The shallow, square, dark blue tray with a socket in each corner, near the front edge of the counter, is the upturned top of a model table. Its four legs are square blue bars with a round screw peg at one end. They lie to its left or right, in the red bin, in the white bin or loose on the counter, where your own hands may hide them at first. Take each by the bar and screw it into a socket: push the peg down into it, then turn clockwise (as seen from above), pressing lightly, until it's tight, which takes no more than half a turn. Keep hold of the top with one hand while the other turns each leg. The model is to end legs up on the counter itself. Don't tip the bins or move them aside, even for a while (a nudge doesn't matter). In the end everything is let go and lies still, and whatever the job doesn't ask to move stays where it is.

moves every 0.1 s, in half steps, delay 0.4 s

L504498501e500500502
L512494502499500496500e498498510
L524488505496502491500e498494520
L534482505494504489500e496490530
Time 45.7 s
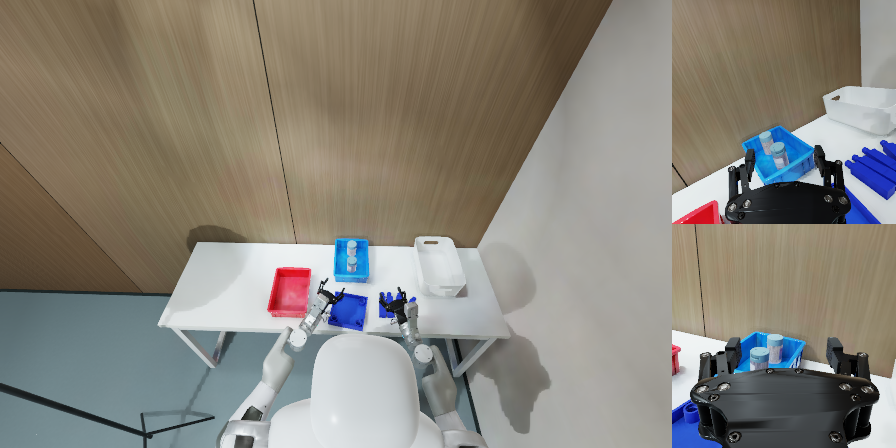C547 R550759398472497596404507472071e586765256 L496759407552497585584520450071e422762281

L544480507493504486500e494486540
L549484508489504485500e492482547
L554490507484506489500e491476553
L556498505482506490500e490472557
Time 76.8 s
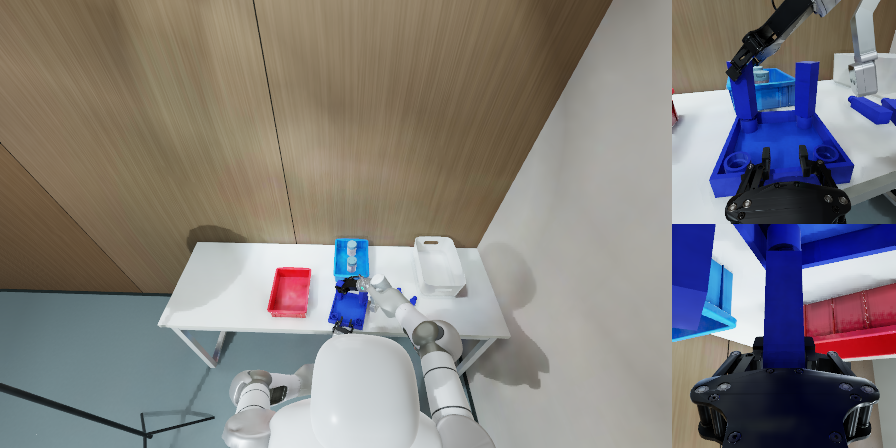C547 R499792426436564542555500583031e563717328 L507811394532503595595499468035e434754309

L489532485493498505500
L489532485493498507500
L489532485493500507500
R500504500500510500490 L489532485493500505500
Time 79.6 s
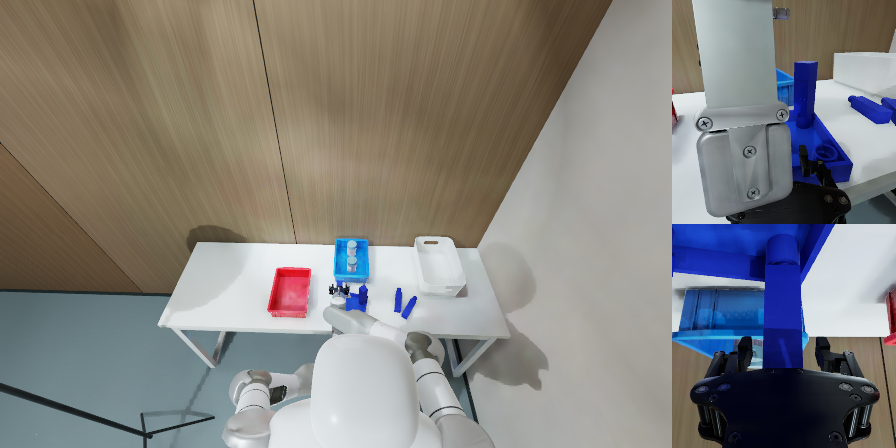C547 R499794426503563577600500496053e555727324 L507811394532503595595499468035e434754309

R509494508502452498492 L489532485493498507500
R509498504502462498492 L488532487493498505500
R504500501500478498484 L488532487493498505500
R511500504500496498489 L488532487493498505500
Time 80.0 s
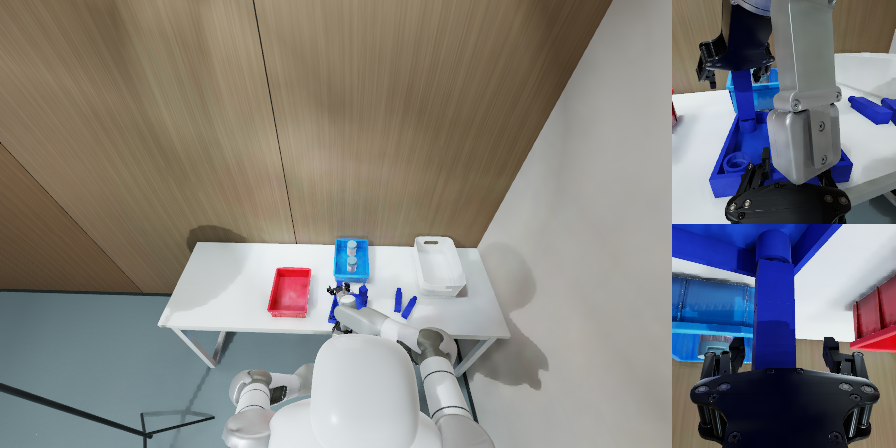C547 R497794427480563575597501526065e564724326 L507811394532503595595499468035e434754309

R502498502500500500493 L488532487493500507500
L489532485493500507500
L488532487493498507500
L488532487493498505500
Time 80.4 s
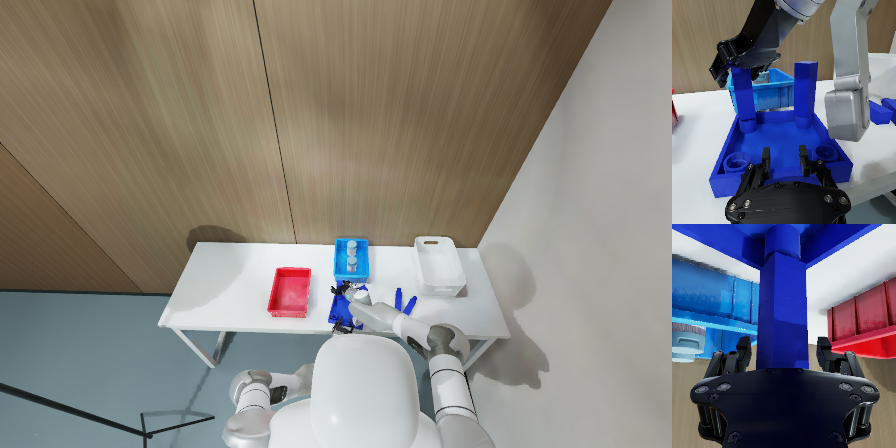C547 R498794427464563569589500546052e571721326 L507811394532503595595499468035e434754309

L488532487493498505500
R498500500500500500460 L488532487493498505500
R498500500500500500460 L489532485493498507500
R498500500500500500460 L489532485493498507500
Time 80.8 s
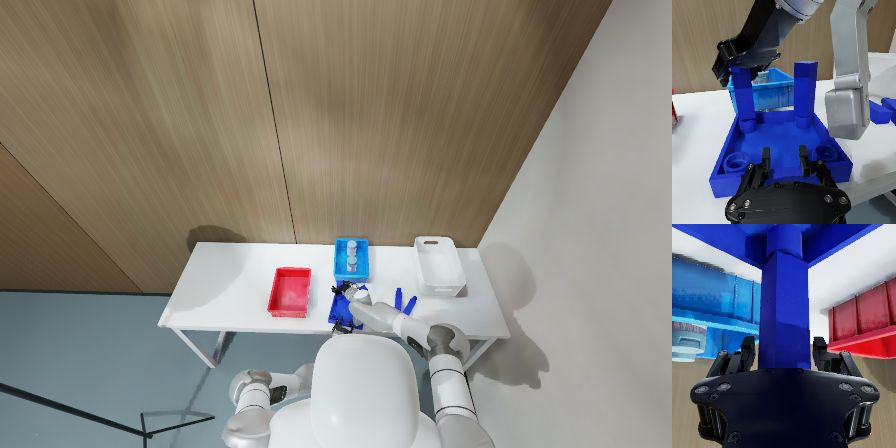C547 R498794428464563569589500546049e571721326 L507811394532503595595499468035e434754309

R500500500500500500460 L489532485493500505500
R500500500500500500460 L488532487493500505500
R501504496500510500490 L488532487493498505500
R501510494500520500490 L488532487493498507500
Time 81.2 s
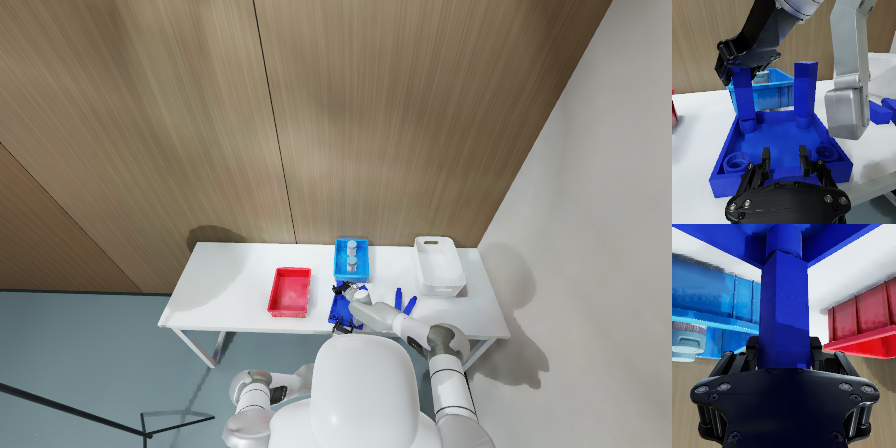C547 R498794428464563569589500546041e571721327 L507811394531503595595499469035e435754309

R501512494500530500490 L489532485493498507500
R502514492498534500490 L489532485493498507500
R502514492498536500490 L489532485493500505500
R502514492498536502490 L488532487493500505500
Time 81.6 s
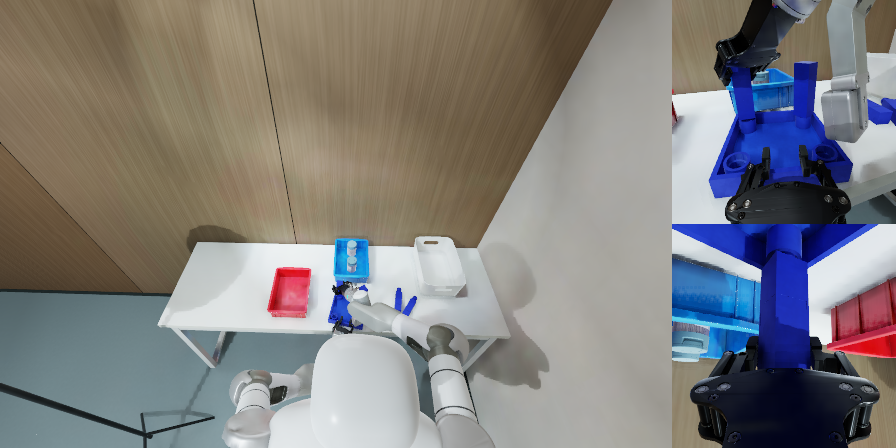C547 R498794428468563571591499542041e569722326 L507811394532503595595499468035e434754309

R500512492498536502490 L488532487493498505500
R500512492498536500490 L488532487493498505500
R497512493498520500514 L488532487493498507500
R497512493498506502514 L488532487493498507500
